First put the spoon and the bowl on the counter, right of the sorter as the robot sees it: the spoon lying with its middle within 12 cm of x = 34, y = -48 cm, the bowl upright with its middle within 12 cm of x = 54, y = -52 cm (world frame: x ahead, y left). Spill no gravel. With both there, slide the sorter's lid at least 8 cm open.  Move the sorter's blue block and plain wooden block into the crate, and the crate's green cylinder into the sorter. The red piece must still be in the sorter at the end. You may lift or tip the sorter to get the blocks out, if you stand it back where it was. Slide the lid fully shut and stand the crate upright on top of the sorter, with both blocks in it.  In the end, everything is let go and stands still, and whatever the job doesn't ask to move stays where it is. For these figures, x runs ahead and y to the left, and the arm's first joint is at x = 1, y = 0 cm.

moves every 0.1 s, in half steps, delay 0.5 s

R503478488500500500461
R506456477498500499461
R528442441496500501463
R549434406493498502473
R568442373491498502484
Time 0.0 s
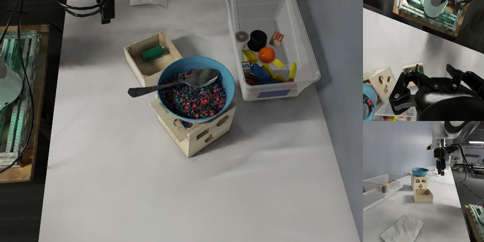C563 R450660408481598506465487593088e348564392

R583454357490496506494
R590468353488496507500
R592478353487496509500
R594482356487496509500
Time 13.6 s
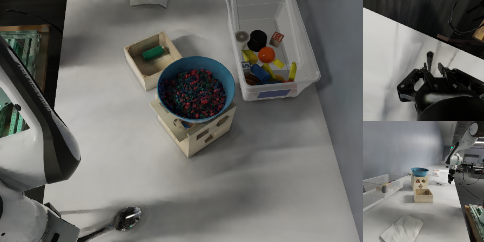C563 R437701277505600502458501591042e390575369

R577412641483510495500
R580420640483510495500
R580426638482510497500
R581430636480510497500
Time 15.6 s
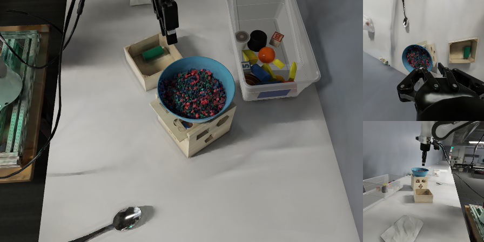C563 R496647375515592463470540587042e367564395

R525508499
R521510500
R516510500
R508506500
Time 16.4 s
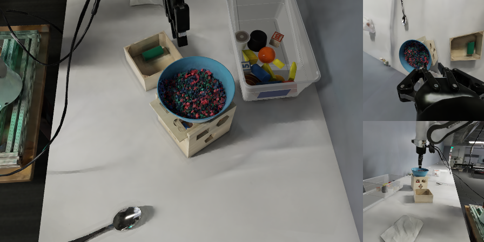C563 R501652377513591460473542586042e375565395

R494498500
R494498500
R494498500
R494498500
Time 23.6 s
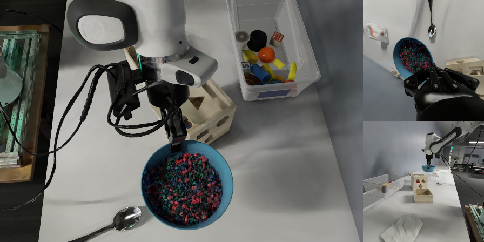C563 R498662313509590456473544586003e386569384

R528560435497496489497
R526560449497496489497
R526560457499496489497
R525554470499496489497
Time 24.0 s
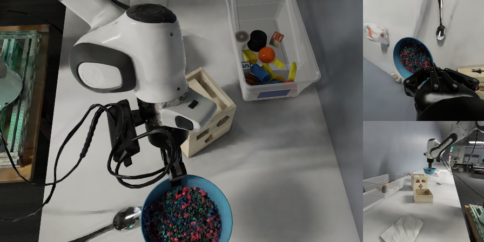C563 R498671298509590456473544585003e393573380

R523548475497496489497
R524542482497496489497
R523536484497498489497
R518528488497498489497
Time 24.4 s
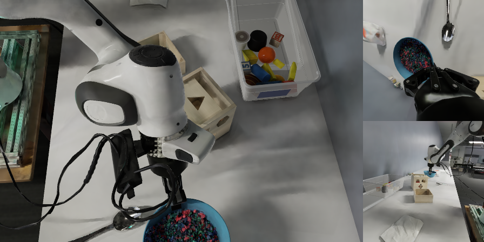C563 R498684290509589456472545585003e400578376

R515522492497500489497
R515508492497500489497
R512504495497500489498
R509502496496500491498
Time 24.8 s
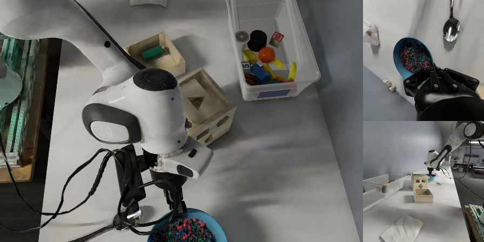C563 R498695288509590457471544585003e405582373

R509500496498500491498
R509500498498502491498
R509500498498502491498
R506500500498500493498
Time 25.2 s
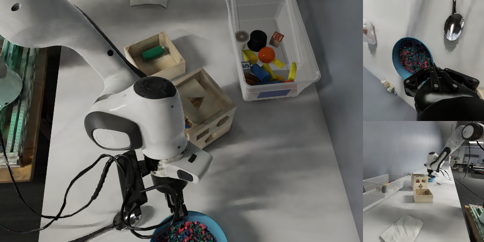C563 R499699288510589456471545585003e408584372

hold
hold
R497498503
R497498503
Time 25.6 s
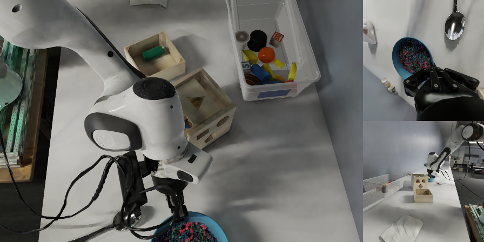C563 R500699287512589456472545585003e408584372

R497498503
R497498503
R497498503
R497498503
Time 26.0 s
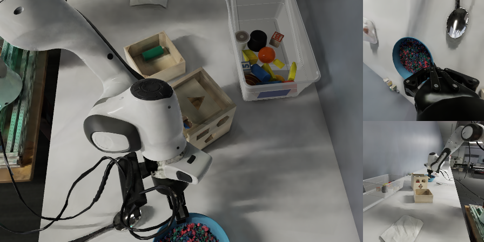C563 R501699287514588455473547584003e408585372

R497498503500500500534
R497498503500500500534
R496498505502500501531
R495500503502502501521
R493500502502502501512
R494500500
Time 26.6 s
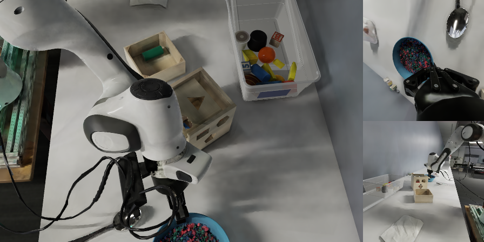C563 R501699287514588455473547584004e408585372

R496500501
hold
hold
hold
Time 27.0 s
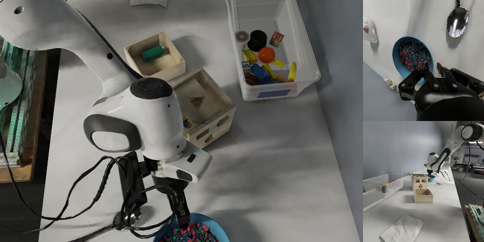C563 R501699287514588455473547584036e408585372

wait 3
R489472518
R480444534
R479406548
R480378559
R491358578504518499500
R501350594507536498500
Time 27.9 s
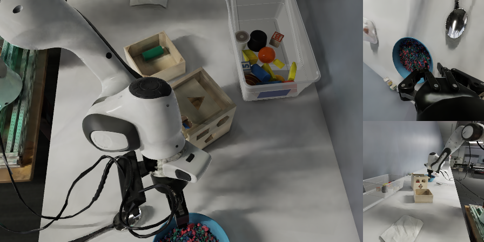C563 R500699287514588455473547584037e407584373

R518376625511560497500
R536404647514578495500
R554442660516590494500
R564472659516598494500
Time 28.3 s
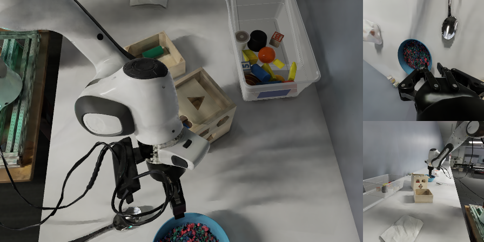C563 R499687292513589456475546585037e401578376

R570494654516600494500
R574508647516600494500
R573516634514594495500
R572516623511588497500
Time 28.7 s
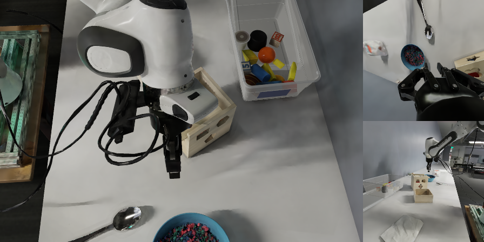C563 R498668311502591459502541591037e393572383

R564514600509574498500
R556512582507562498500
R545512548502540499500
R535510522500522500500
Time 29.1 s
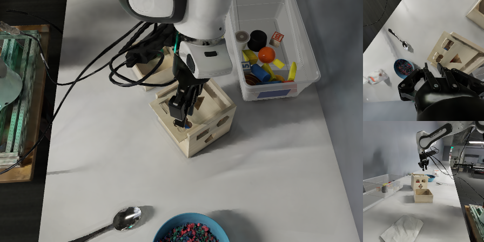C563 R503664337487595473548530583037e399575388

R530510504498510499500
R527510499498506499500
R525510499
R523510498
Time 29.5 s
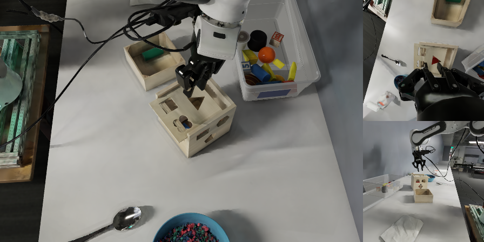C563 R509665353481597485575524562037e406579390

R521510498
R516508496
R509502496
R504498499
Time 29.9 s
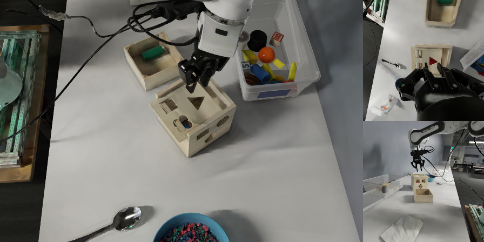C563 R510665355480597487578524557037e408581391

R500496500
R498494501
R496496501
R495498503
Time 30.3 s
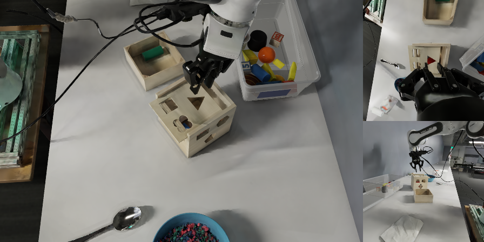C563 R512667355480597486579524556037e410582391

R495500503
R495500503
R495500503
R496500501
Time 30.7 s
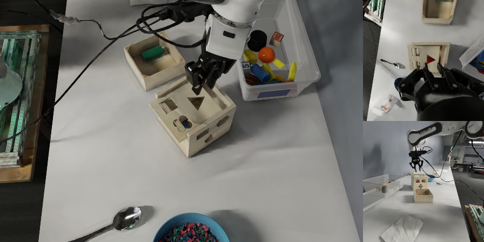C563 R513666355480597486579524556037e411583391

R494500500
R494500500
R498526501500500500524
R502552501500498500524
R504566501500498500521
R509572498501498498512
R511568499
R511562497
R507542496
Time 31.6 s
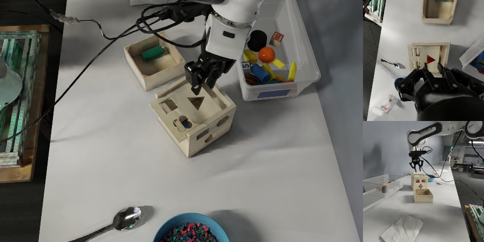C563 R513667355479597486579525556044e411583391

R505526495
R500514492500500494500
R495508488500500494500
R481506478500500494500
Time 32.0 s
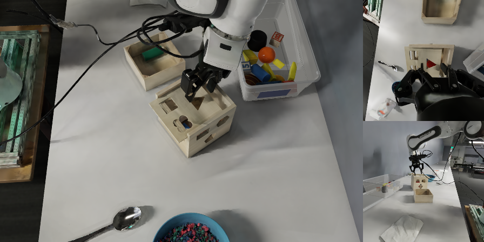C563 R511676355478597487579526556060e412584391

R465502468500500494500
R451500460
R440498453499498496500
R433498449499496496500
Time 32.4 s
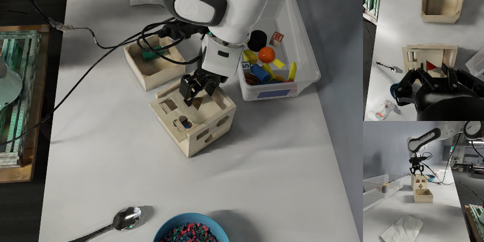C563 R511680355477596487578526556060e413584391

R432498446499492496500
R435498449497492495500
R442496453497490495500
R461496467497490495500
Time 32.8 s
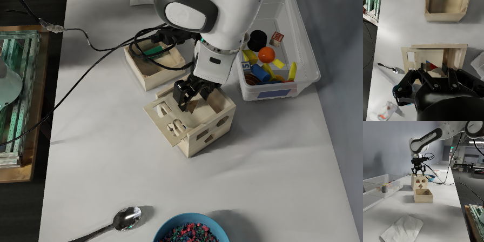C563 R506680352477597487580526554060e410582390

R477496477497490495500
R490496485495490496500
R498496485495490496500
R502498486495490496500
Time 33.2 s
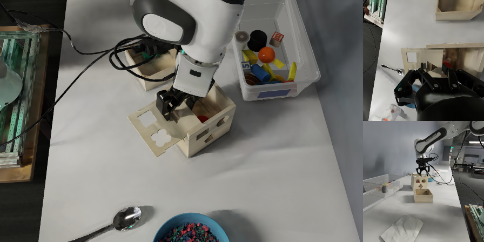C563 R497680345477597489581525553060e404578389

R504498486495490496500
R503498488497492497500
R502496492
R501496496
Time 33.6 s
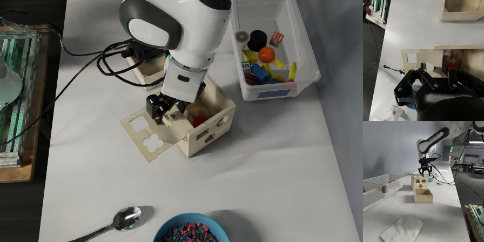C563 R493680344478597489581524553060e401576388

R501498496
hold
hold
hold
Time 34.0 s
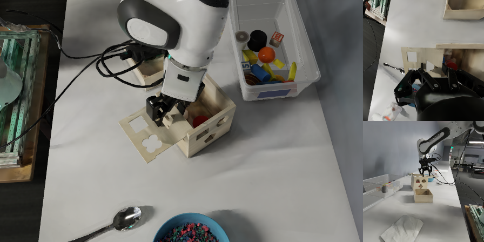C563 R493680342479597486579525556060e400575388

hold
R502472507500498500500
R502444515501494498500
R510430530505468491500
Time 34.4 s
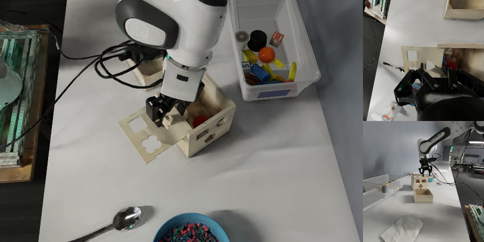C563 R493680342480597486579524557060e399575388

R516424542508442486500
R517440552510422480500
R516460556511414476500
R511480559511410476500
R509490558513408477500
R510498563515408475500
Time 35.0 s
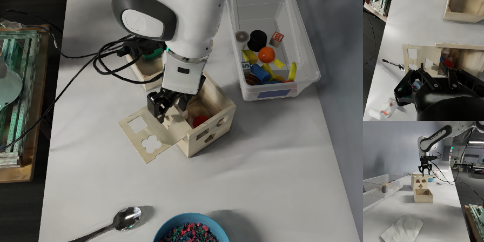C563 R495674343484598486574521563060e396573388

R514500564518408474500
R516502562518408474500
R517504559516408473500
R520508557516410473500
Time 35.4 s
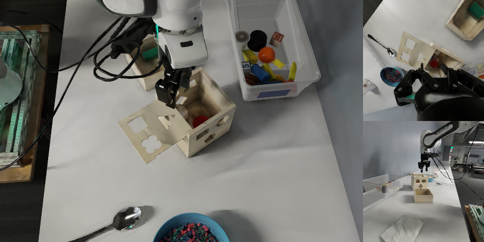C563 R500667350502599486542512590060e387569389

R522514556516410473500
R522534548513424477500
R522554539512438480500
R519574522508462488500
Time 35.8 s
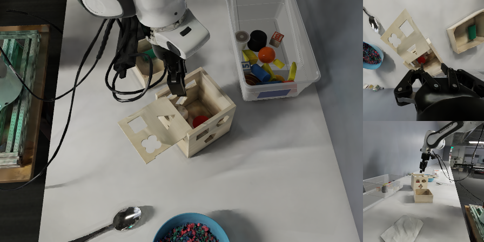C563 R502667359518598498495503600060e380567390

R520588512504480493500
R518594503503492497500
R518594501
R513584499
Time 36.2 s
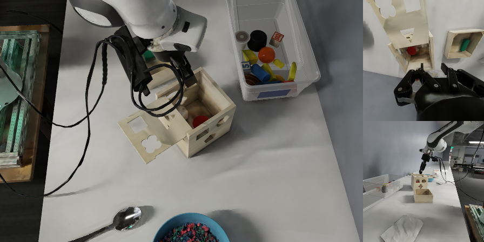C563 R504669367527595515453500588060e379566390

R509572498
R509548498
R511526499
R515512500503504497500
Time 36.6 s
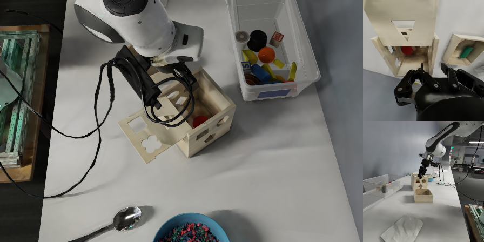C563 R504680370528594519442500581060e384568390

R515504500503504497500
R513504499
R511504499
R509504498
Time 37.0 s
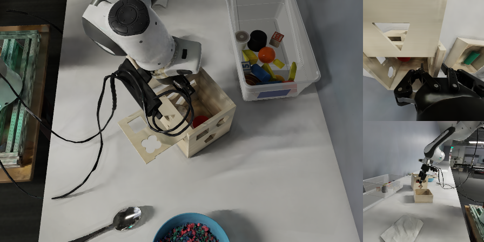C563 R503690370527594520441500581060e389570390

R509502498
R509500498
R506498500
hold
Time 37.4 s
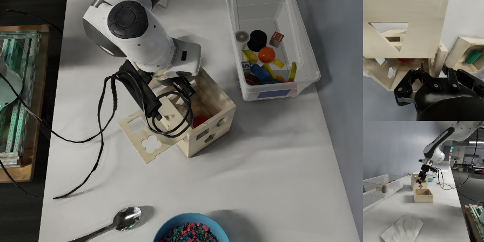C563 R504691370529594520442500582060e390570390

hold
hold
hold
hold
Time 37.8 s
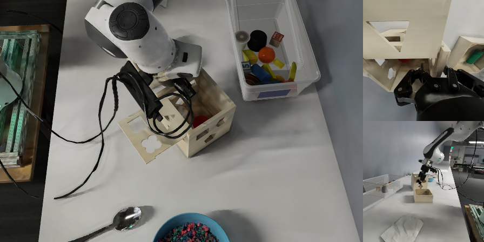C563 R505691370529594520442500582060e391570390

R498500501502500501460
R498500501502500501460
R498500501502500501460
R498500501502500501460
R498500501500500500463
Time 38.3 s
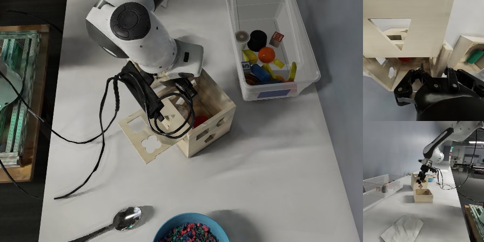C563 R505691370529594520442500582060e391570390

R498500501500498500474
R498500501500498500484
R498500499500500500490
R498500499500500500490
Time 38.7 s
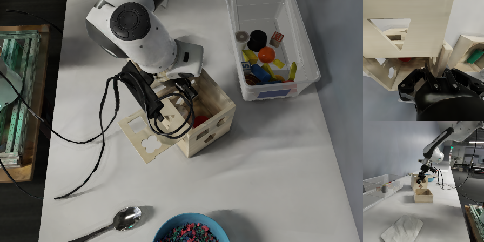C563 R506691370529593520443500582032e391570390

R498500499500500500490
hold
hold
hold
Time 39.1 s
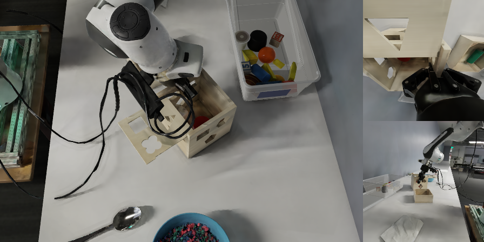C563 R506691370529593521442500582011e391570390

hold
R496472501
R496444501
R482424497493494511490
R469406492485490517490
R461406485477488525490
R455414483474486528490
R446434479469486529490
R440448475467484528490
R438458470463482527490
R436462470464482525490
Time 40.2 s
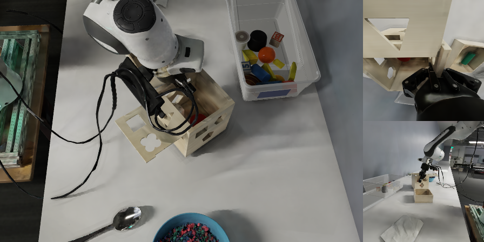C563 R502687369522596519438498578011e388569390

R434462469462482525490
R432460469461480522490
R430462468459480520490
R425464469460478518490
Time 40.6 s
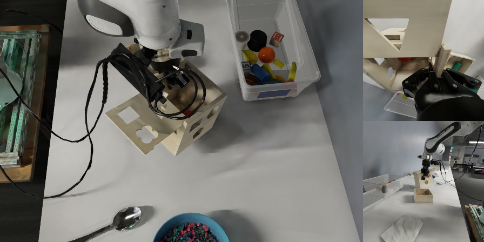C563 R493681367504600509429497571011e384568390

R421466472460478518490
R418468473458476516490
R418470473457476513490
R419472471455476513490
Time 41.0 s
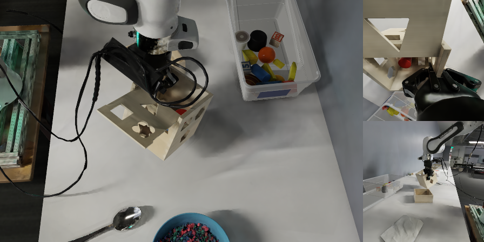C563 R482680363488599493421495561011e381567390

R419474471456476511490
R419476471454474508490
R421480472453474506490
R423482473451474503490
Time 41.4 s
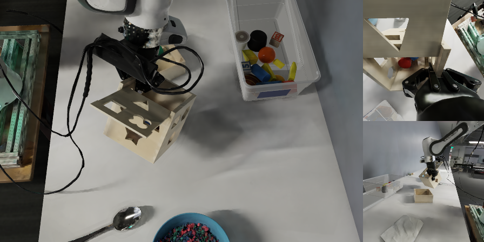C563 R470680358477594475414493550011e378566391

R424484473451474503490
R428486474450474501490
R435488474451474499490
R440490475449474498490
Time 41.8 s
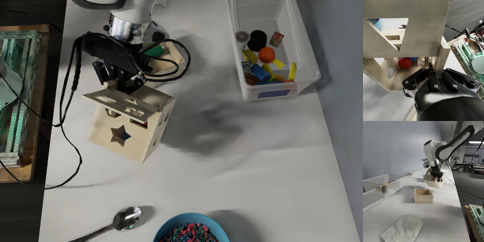C563 R458682354472585455408490538011e373565392

R448492477447476496490
R455492482445476495490
R466492487446478493490
R476494489446480493490
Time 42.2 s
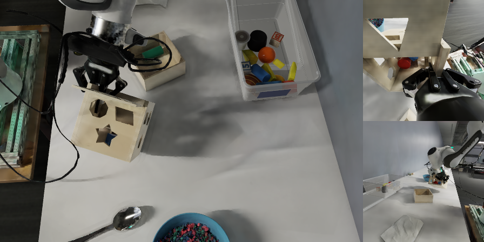C563 R445685350472572436405488528011e369564393

R496488493457484490490
R505488497457486490490
R511486499455486490490
R514484502453486489490
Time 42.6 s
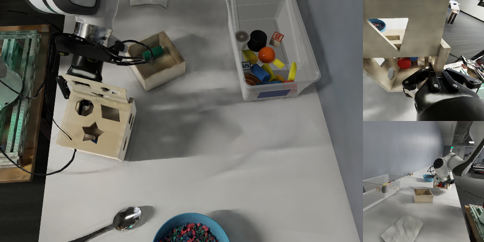C563 R434688347476555420403486519011e369564394

R517486505453486491490
R523484508459486491490
R530482510461488489490
R537480510468488487490
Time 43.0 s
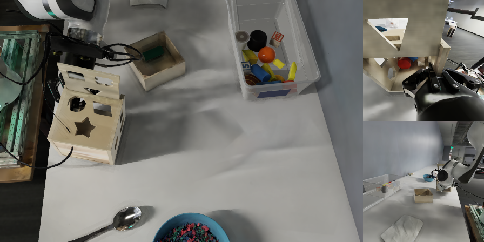C563 R428691346480540410402486516011e375565397

R539478509471490486490
R537476508475490485490
R535478508479490486490
R533476509481490486490
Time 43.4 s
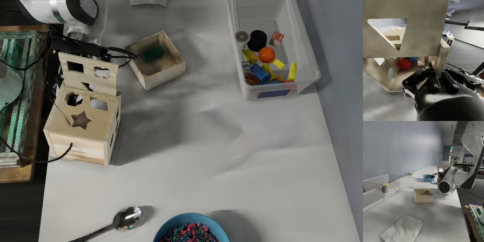C563 R425692347482523404402485515011e386568400

R531476508483490487490
R531476508483490487490
R530474510483492487490
R528472510483492487490
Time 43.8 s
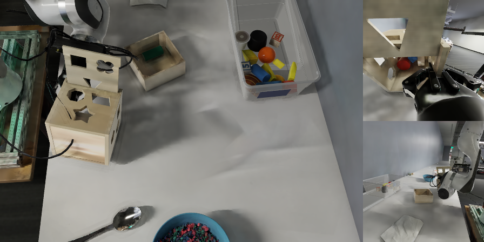C563 R426692347483514402402486515011e393572402

R528472512483492485490
R526474509485492486490
R525474509486492484490
R525474509488492484490
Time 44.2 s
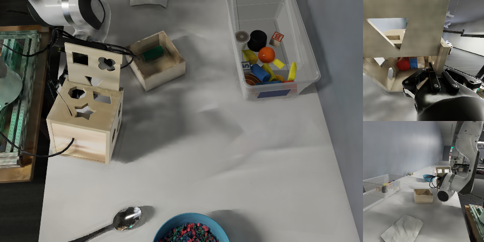C563 R426691348483510402402486515011e396573403

R523474508490492485490
R523474508490492485490
R521478508491492487490
R518484503494494490490
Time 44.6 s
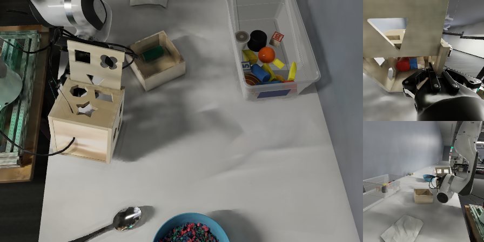C563 R427690348484506402402486515011e398574404

R511492499497496495490
R505498497
hold
hold
